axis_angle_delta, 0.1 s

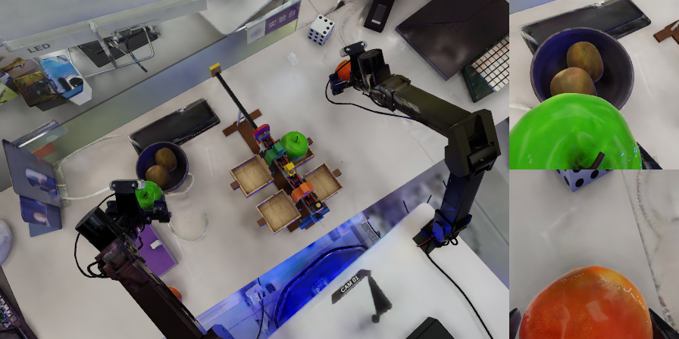R 515 -411 36, 61 -19 -77, -31 -95 0, 83. L 554 266 150, 47 -51 -72, -63 -76 13, 75. Camera 277 158 1062, 17 -16 -97, -63 -77 1

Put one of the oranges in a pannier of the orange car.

right position: 0.0 0.0 0.0; gripper: 8.3
left position: -1.6 -3.3 1.7; rotation: 0.05 -0.37 -0.93 5.5; gripper: 3.4
